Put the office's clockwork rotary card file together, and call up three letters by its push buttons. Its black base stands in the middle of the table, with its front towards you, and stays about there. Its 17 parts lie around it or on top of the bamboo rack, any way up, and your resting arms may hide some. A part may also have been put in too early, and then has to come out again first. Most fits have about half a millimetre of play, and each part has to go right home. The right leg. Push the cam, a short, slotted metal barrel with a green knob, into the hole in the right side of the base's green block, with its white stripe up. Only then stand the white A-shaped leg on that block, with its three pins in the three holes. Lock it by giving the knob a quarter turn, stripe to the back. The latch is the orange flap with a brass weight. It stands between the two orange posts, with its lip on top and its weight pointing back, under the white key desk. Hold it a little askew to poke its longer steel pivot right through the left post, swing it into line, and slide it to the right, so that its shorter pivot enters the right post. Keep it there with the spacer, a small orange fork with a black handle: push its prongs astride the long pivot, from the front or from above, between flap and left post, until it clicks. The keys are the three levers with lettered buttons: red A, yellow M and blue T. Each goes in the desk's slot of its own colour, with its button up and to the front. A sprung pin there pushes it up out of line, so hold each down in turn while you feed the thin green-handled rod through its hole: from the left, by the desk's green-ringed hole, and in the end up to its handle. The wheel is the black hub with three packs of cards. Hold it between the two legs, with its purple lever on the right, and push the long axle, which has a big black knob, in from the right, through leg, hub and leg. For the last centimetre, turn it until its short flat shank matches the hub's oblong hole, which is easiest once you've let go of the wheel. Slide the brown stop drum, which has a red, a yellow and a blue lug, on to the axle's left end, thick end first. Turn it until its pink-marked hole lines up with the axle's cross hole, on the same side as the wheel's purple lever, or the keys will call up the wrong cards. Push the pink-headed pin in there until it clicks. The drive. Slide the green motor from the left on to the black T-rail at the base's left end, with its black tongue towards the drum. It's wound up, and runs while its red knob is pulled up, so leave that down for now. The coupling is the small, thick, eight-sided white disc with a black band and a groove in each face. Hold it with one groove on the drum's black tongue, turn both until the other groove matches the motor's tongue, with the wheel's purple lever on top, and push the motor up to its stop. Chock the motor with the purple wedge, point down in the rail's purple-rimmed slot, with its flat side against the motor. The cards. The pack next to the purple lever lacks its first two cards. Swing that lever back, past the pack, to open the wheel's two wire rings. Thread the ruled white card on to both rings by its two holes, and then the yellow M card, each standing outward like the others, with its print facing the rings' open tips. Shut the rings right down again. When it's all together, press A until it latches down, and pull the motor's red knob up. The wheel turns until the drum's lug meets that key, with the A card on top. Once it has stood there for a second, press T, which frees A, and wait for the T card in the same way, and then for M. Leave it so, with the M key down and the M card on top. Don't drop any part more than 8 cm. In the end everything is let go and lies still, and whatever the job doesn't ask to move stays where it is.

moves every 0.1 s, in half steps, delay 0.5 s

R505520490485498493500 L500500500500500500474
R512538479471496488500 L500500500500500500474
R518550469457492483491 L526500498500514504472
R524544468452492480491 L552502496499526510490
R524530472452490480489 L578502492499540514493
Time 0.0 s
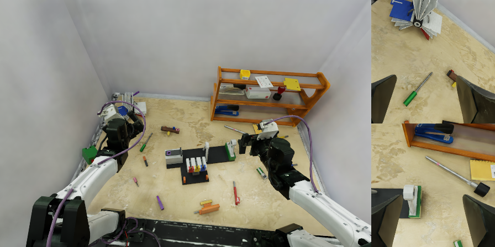C553 R568661357487529595599496515088 L437663374483534592586460531089

R522530472452490478495 L599504488499548518500
R518526475461490483500 L581502490499540514500
R518528475461490483494 L579502488501542516500
R520526474461490483494 L581502488501542516500
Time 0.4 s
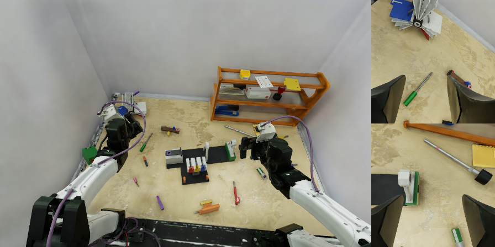C553 R570668353488545589598493516080 L438663374484534593587461529055

R517514483469492484500 L571502489501538514500
R519514481467492485494 L583502490501542514500
R522516478465492483495 L586502491499544516500
R521510484469492486500 L576502494501538514500
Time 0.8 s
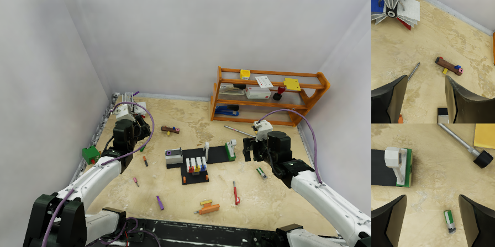C553 R573674350490564577597489521074 L451663373501535594594466511055

R523514482467492485494 L584494494501542514500
R522516478465492483494 L588486495505544514500
R519512483469492486500 L578482498505538512500
R523514480467494485495 L586484495505542512500
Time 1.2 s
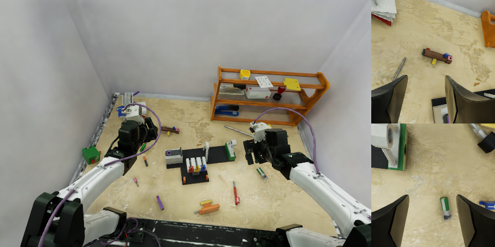C553 R576678347494577564595486526066 L462665370517536592596472494055

R526516476463494483495 L588488493503544514500
R525510482469494484500 L576488494503538512500
R529514480466494481494 L584490492503542512500
R532516475462494479494 L587492489503546514500
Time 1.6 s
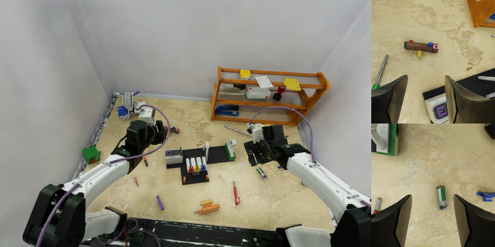C553 R578682345497586552594484531060 L472666369530539587595477478055

R529508482469496482500 L576490492503540512500
R531512480464494481494 L585490489503544512500
R534514475462494479495 L587492487503546512500
R531508480468494480500 L577492488503540510500
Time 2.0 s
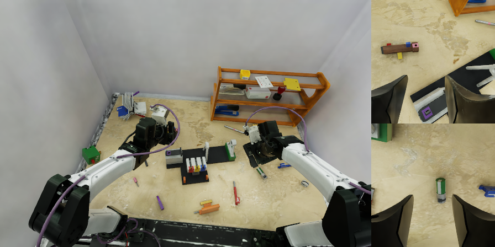C553 R580687342501594535592485537054 L485666368544542579590482459055

R525506486475496486500 L585492487503544510500
R519500492483498489500 L587494485503546512500
R516494501489498493500 L577490488505540510500
R514492503491498493500 L585492485505544508500
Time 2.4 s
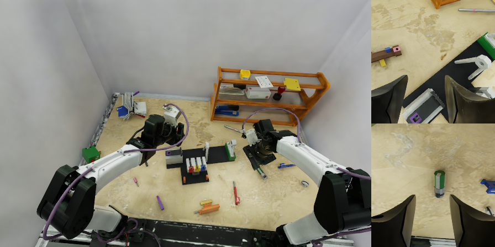C553 R583691339508598519589485542046 L496666367556545570581487443055

R512490501494498494500 L587498481505546508500
R512488501496500494500 L577496486504542506500
R510486501498500494500 L587500483506546506500
R510488501498500494500 L589504479506548506500
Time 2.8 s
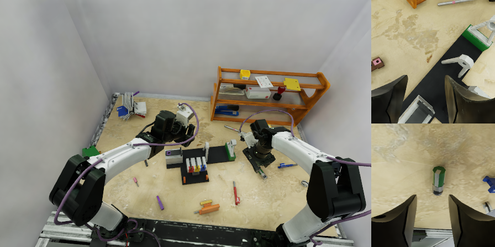C553 R584694338511599510588485545046 L506667366565548559571490430055

R510490501 L579500482506544504500
R508494497 L583506480506546502500
R506498496 L574510476506544502500
L577508478506542502500
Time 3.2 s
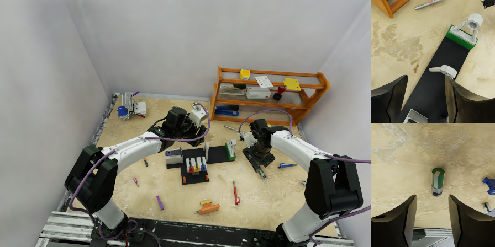C553 R585694338512599509588485545046 L517667365573550547557494418055

L557502480504534500500
L549498482504528500500
L543494487504524498500
L546494492504522498500
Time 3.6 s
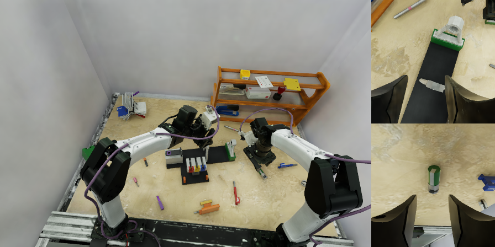C553 R586693338514599508588484545046 L529670363580551532539497408055

L543498489504522498500
L537500487502520498500
L531498488502518498500
L533494489502516496500
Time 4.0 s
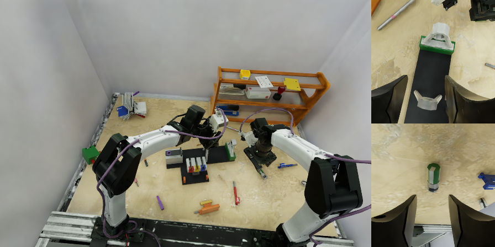C553 R586692338515599508588484545046 L536671362582552523528498404055

L533494489502516496500
L531494490502516498500
L525494488502514498500
L519494488502510498500
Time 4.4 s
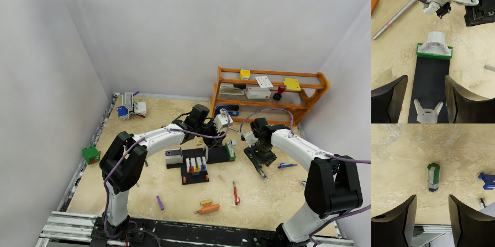C553 R586692338515599508588484545046 L540672362583552519522499403055

L515494489500508498500
L513494489500508498500
L513494489500508498500
L513494491500508498500
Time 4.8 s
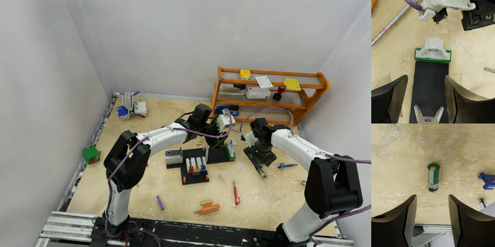C553 R586692338515599508588484545046 L543673363584551516518500402055

L513494491500508498500
L510496493
L504498496
hold
hold
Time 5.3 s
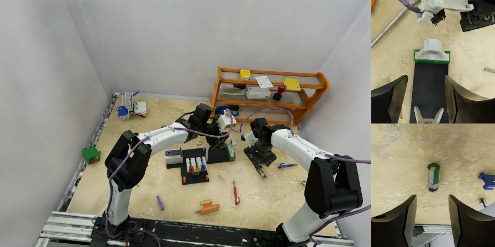C553 R586692338515599508588484545046 L544672362585551515517500402055

hold
hold
L514508505
L529514508502498498500
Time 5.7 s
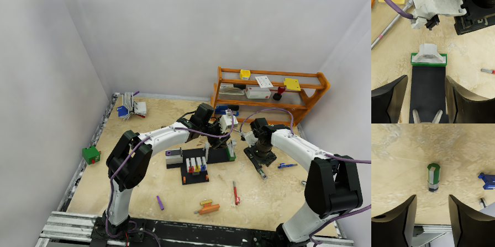C553 R586692338515599508588484545046 L545672361585551512514500401055

L539520509
L541522507
L535510511
L529500516504494496500
L523494518506492496500
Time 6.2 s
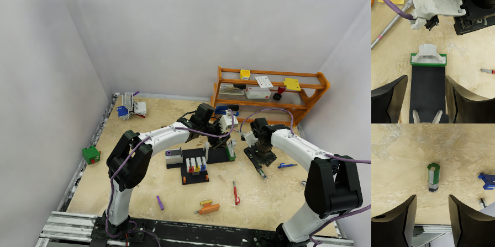C553 R586692338515599508588484545046 L547672361585551511513500401055

L521494518506492496500
L517498517504492496500
L517500515502492496500
L517500515502492496500
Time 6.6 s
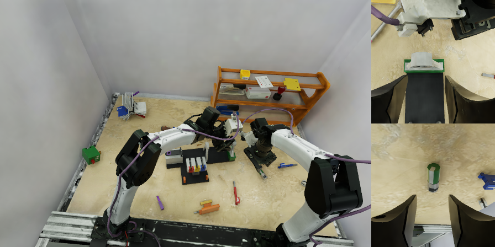C553 R586692338515599508588484545046 L551677360585552508511499401055

L519498515504492498500
L517496515504492498500
L511492513504492498500
L505492514502492498500
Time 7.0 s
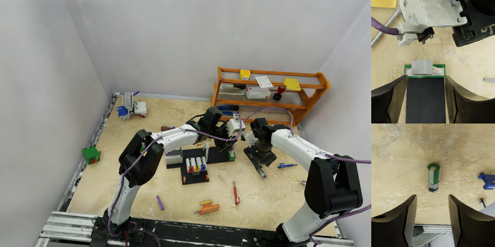C553 R586692338515599508588484545046 L554678361585551509510500401055

L503494514502492498500
L503492514502492498500
L501494514502492498500
L501496512502492498500
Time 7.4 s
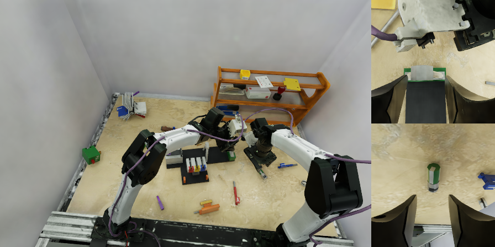C553 R586692338515599508588484545046 L556679361586551508510500401055

L501496510502494498500
L500498506
hold
hold
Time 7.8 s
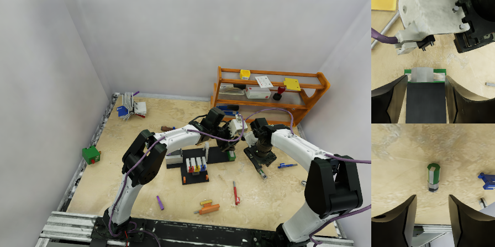C553 R586692338515599508588484545046 L556678361585551510511500401055

hold
L498504496
L498504496
L498504496
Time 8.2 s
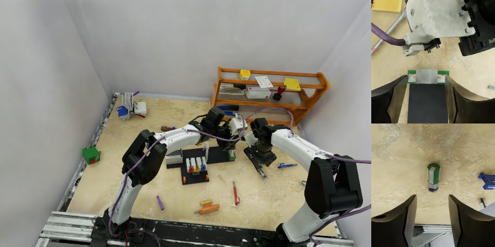C553 R586692338515599508588484545046 L557678363586550513514501401055

L498504496
L498504496
L498504496
L498504496
L498502496
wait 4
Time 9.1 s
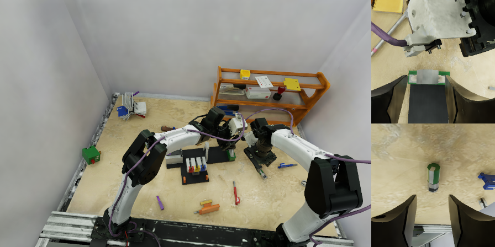C553 R586692338515599508588484545046 L557678363586550513514501401055

L500498500500502500462
L500498500500502500462
L500498500500502500472
L498498502500500500483
L498498502500500500483
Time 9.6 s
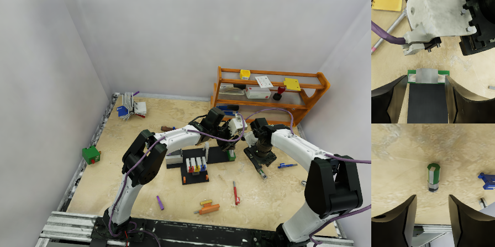C553 R586692338515599508588484545046 L557678363586550513514501401055

L500498502500500500483
L498490500
L496482500498500502490
L496472500
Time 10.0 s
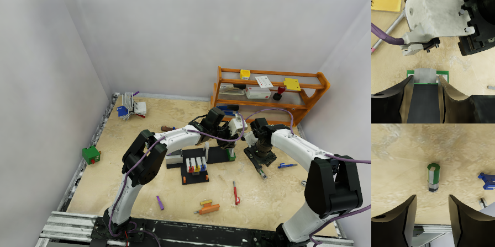C553 R586692338515599508588484545046 L557678362586550512514500401035

L496464500
L498456502
L498448502502500498490
L498454502
L498460502
L498462502
L498462502
L498462502
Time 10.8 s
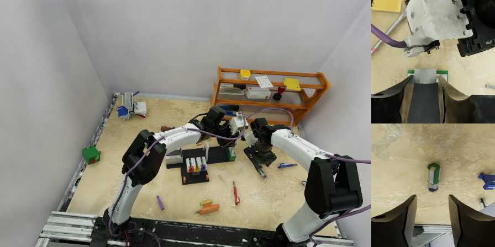C553 R586692338515599508588484545046 L557676362585551511513500401035

L498462502
L500464502
L500466500
L502470500
L504476502
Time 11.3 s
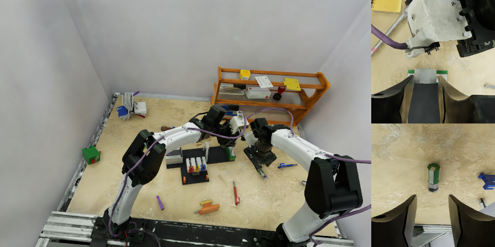C553 R586692338515599508588484545046 L557675362585552511513499401035

L506486504
L504498504
L502504502
L504504502
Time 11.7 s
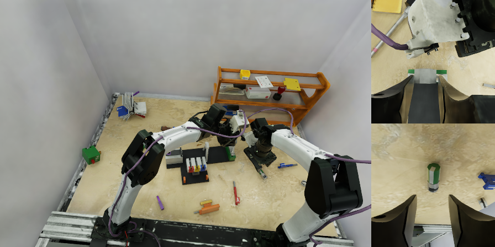C553 R586693338515599508588484545046 L556673362585552511513499401035

L504504502
L504504502
L502504502
L502506500
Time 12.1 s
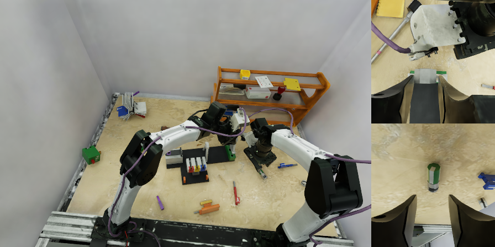C553 R586693338515599508588484545046 L556670362585551512513501401035

L500508500
L500510500
L498510498
L498510498
L498510498
R500498496484502503500 L498510498
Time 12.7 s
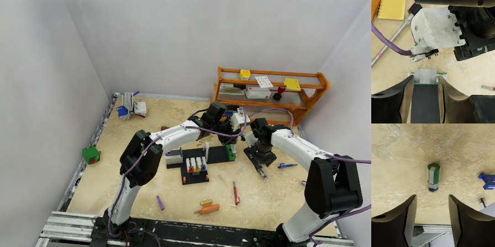C553 R586693338515599508588484545046 L557670363586549512513501401035

R499498492468502504500 L498510498
R500496500456504507500 L498510498
R503494508452506508500 L498510498
R502494506460504507500 L498510498
R502492502468502504500 L498510498
R502492500476500504500 L500506500
R500492504480500504500 L500506500
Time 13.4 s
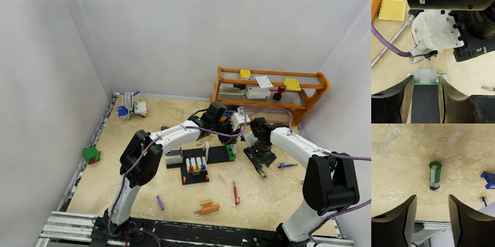C553 R586693338514599501588487546046 L557669363586549512513501401035

R503494510484502503500 L500504500
R503496510484502503500
R502496506488502503500
R502496502490500503500
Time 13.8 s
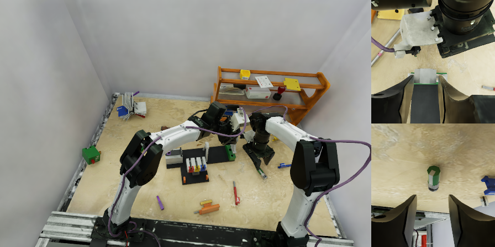C553 R587694341512598484589497545046 L557670362586550512513501401035

R502494498494500502500
R502494498
R502494502
R502494502
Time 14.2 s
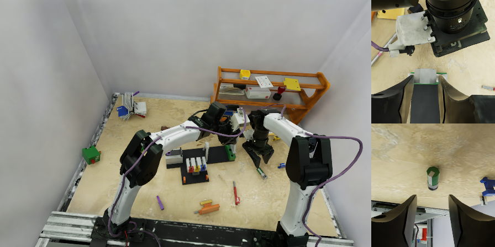C553 R587694342511597478590500544046 L557670362586550512513501401035

R502496502
hold
hold
hold
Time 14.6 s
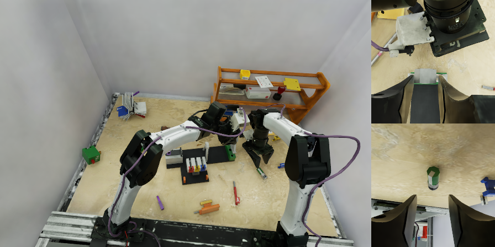C553 R587694342510597476590501544046 L557670362586550512513501401035

hold
hold
hold
R500516504504500500500
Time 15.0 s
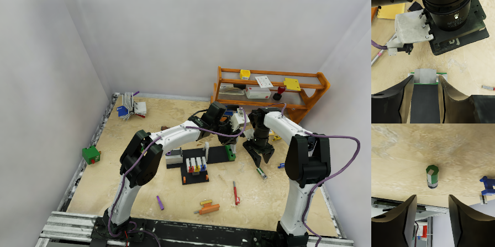C553 R587693342510597476590502544046 L557670362586550512513501401035

R502532504506500500500
R502532504
R504542496
R503542490
R505542488500500498500
R505538488
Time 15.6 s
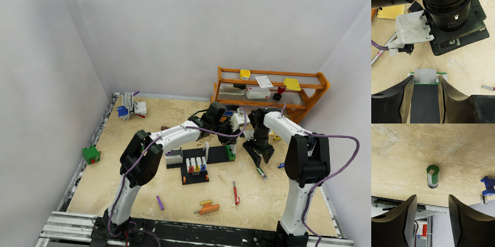C553 R587693343509596475590502544046 L557670362586550512513501401035

R503534492
R505534492
R505532488
R507532485498500496500
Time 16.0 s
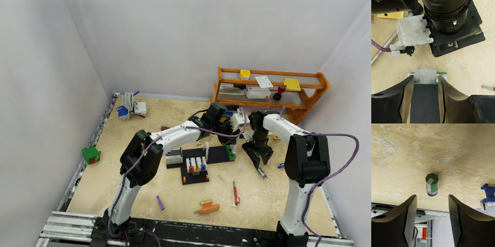C553 R587698342509597476590502544046 L557671362586550512513501401035

R507530485
R507524487
R505520490
R505516490
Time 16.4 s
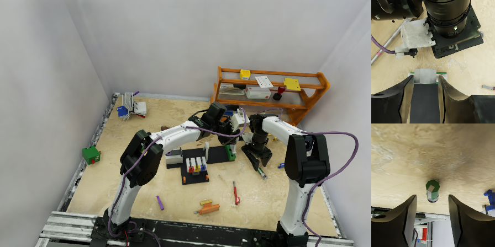C553 R587701342509597477590502544046 L557671362586550512513501401035

R505514490
R505514490
R505514490
R503510490
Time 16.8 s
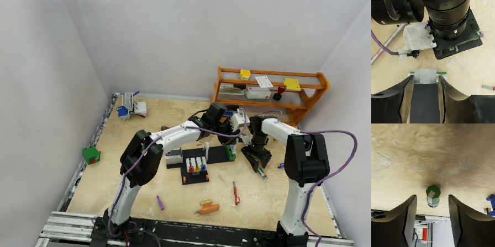C553 R587703341509597477590502544046 L557671362586550512513501401035

R504506496
R504502500
hold
hold
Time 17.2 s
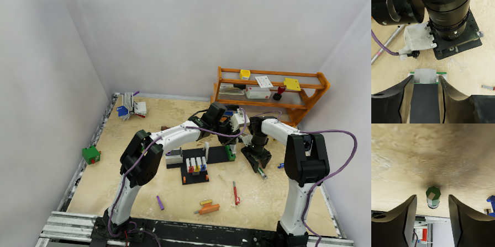C553 R587704340509597476590502544046 L557671362586550512513501401035

hold
hold
hold
R500500498500500500462
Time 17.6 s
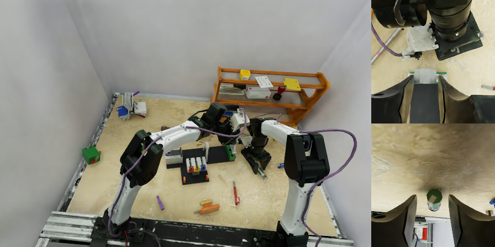C553 R587705340510597476590502544046 L557671362586550512513501401035

R500500498500500500462
R500500498500500500473
R500498500500500500488
R498498500500500500487
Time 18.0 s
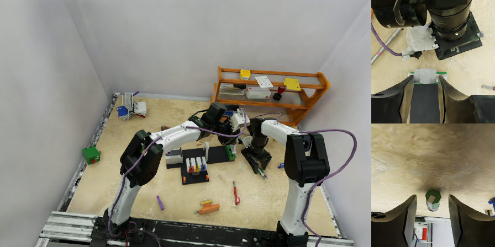C553 R588705340510597476590501544046 L557671362586550512513501401035

R498498500500500500487
R500480496498500500490
R499460490496500500490
R500446494
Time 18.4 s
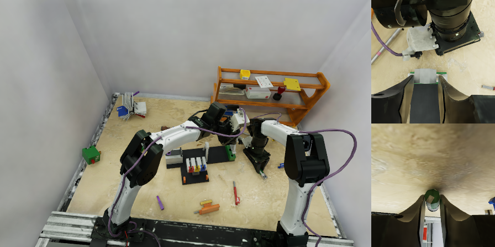C553 R588705340510597476590501544021 L557671362586550512513501401035

R498432504502500502490
R497438514506500502490
R497448516510500501490
R497460510508500501490
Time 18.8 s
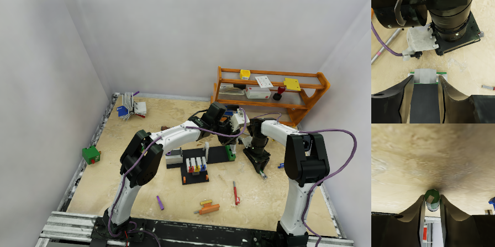C553 R588705339511596475590502544021 L557671362586550512513501401035

R497466510508500501490
R497468510508500501490
R497468510508500501490
R497470512508500501490
